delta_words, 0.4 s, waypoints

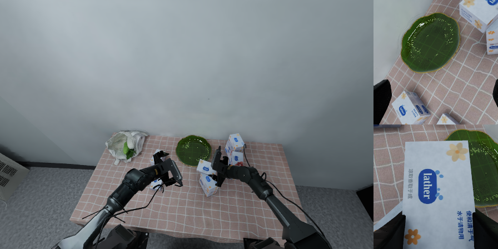R 137 757 339, -47 78 42, 35 -27 90, 54. L -70 681 327, 44 69 57, 44 39 -81, 100. Camera 962, 0 76 65, 100 -1 0

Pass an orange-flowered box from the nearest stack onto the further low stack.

R left 9 up 12 away 16 tipaway 4 ccw 10 tipright 1 close 41 L right 52 down 3 away 6 cw 12 tipleft 4
